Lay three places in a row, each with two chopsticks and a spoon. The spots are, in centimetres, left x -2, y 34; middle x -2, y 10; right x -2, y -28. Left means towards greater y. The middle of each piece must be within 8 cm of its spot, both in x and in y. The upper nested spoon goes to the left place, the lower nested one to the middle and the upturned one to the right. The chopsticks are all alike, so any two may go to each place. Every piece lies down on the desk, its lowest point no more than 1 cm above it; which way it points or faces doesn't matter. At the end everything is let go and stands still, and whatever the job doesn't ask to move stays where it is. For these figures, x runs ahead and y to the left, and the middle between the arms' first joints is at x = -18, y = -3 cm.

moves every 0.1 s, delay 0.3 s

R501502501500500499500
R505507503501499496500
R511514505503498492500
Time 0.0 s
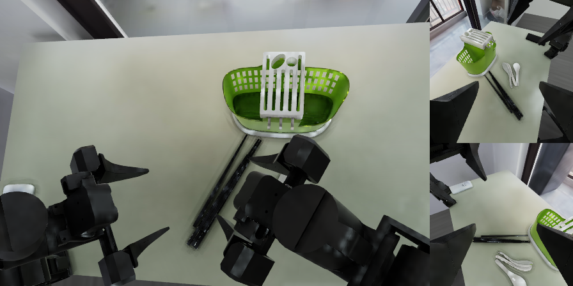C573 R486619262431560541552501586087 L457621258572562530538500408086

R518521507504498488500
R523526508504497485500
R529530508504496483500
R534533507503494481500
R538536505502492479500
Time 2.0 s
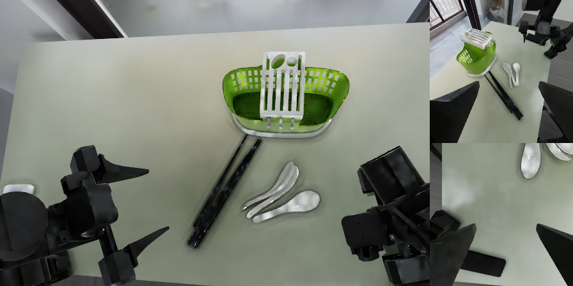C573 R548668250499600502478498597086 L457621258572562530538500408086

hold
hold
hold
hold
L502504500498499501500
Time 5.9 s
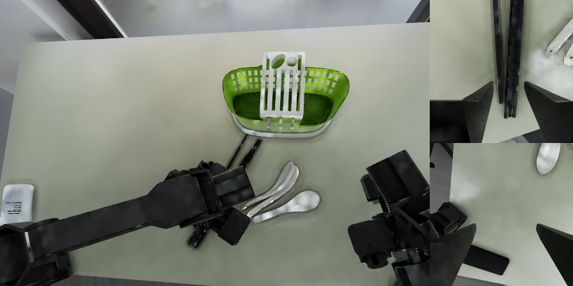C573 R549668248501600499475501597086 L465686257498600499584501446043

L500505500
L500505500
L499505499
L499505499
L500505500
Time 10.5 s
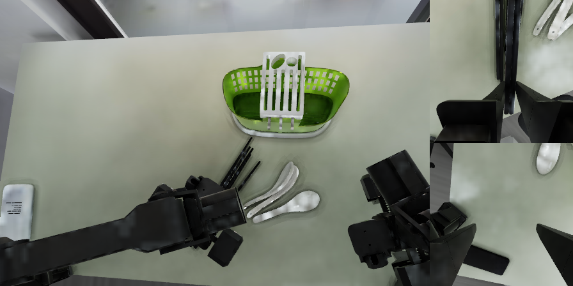C573 R549668248501600499475501597086 L462677249499600499584500445012

L487501500500493500500
L474503500500487500500
L464506500500482500500
L457509498500479500500
L453511496500478500500
L453513495500478500500
L457513494500480500500
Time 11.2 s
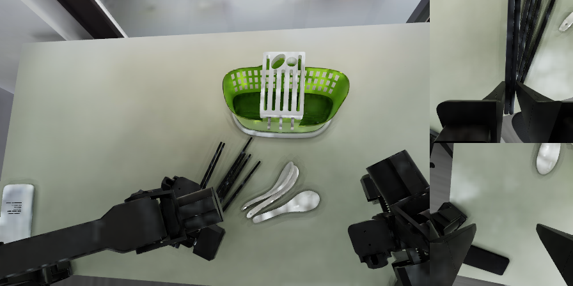C573 R549668248501600499475501597086 L449679248499600499594500466012

L466512494500484500500
L479508497500490500500
L491504499500496500500
L498501500
hold
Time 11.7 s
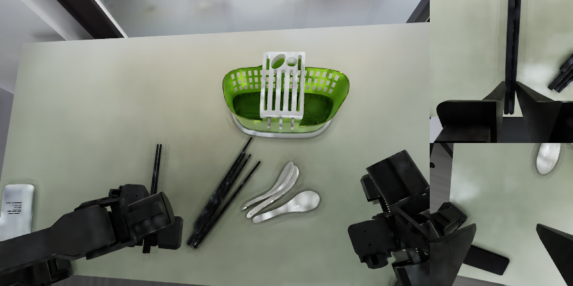C573 R549668248501600499475501597086 L430684246499600499600501496012

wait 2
L500505500
L500511500
L499516499
L500515500
L500512500
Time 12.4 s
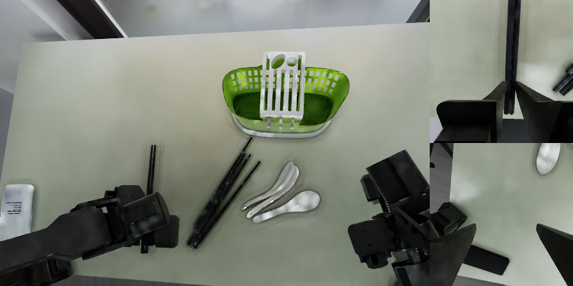C573 R549668248501600499475501597086 L430686246500600499600500497012

L499510500
L499506500500500501514
L500502500500500501510
L500500500500500500505
L500500500500500500495
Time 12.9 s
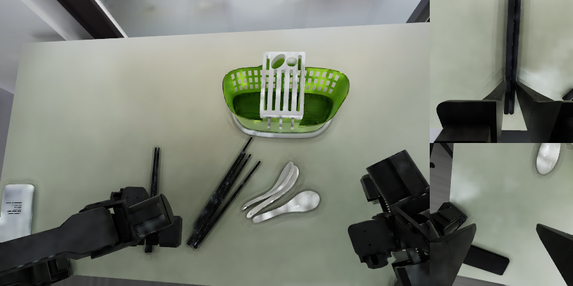C573 R549668248501600499475501597086 L430691246499600499600501497016

hold
hold
hold
hold
L500478500
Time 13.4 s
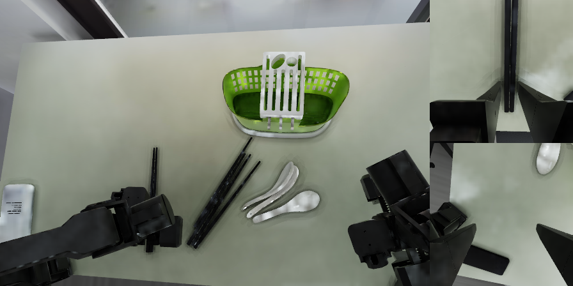C573 R549668248501600499475501597086 L430691246499600499600501497021

L500455500
L500466500
L500489500
hold
hold
hold
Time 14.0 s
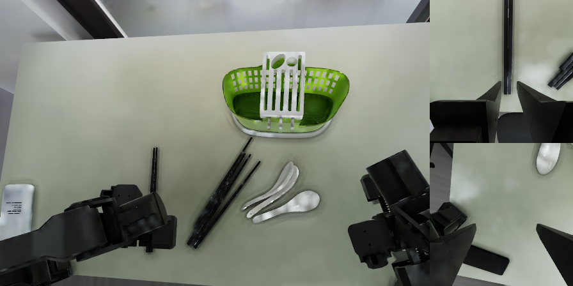C573 R549668248501600499475501597086 L430680246499600499600501497021

L502499501500501500500
L511498504501506499500
L523496507502512497500
L533495510503518496500
L541495513503523496500
L548496514504526495500
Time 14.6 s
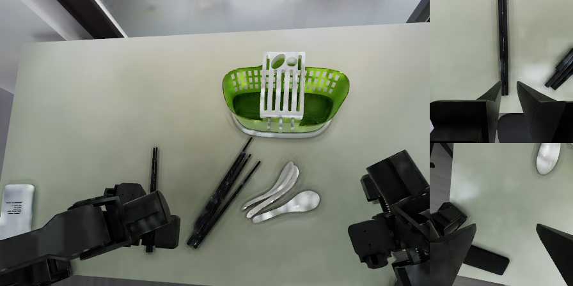C573 R549668248501600499475501597086 L434680247500600500599500489021

L552497514505528495500
L555499514506530495500
L555501514507530496500
L553502512508529496500
L549504510507527496500
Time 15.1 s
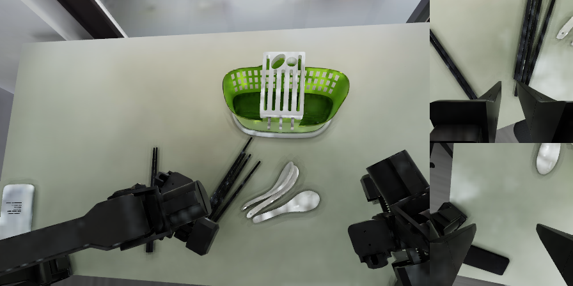C573 R549668248501600499475501597086 L458679254510599504584494446021

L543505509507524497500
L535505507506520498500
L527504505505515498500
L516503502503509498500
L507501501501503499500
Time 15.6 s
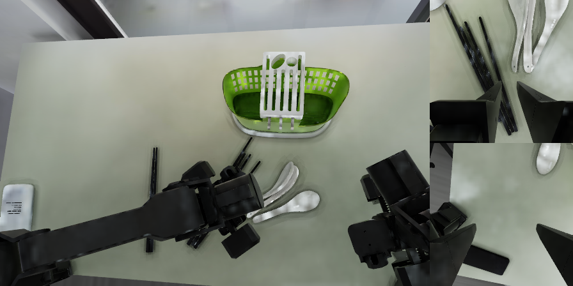C573 R549668248501600499475501597086 L481682259519598509552498414021

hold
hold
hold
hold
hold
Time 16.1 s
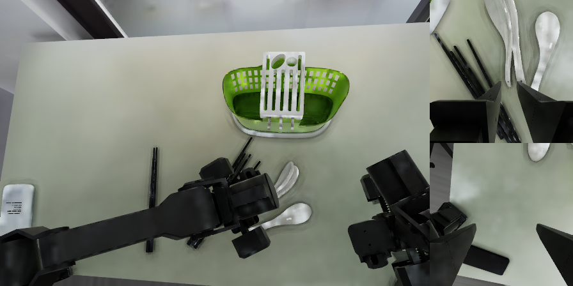C573 R549668248501600499475501597086 L485683259521597510545499411021

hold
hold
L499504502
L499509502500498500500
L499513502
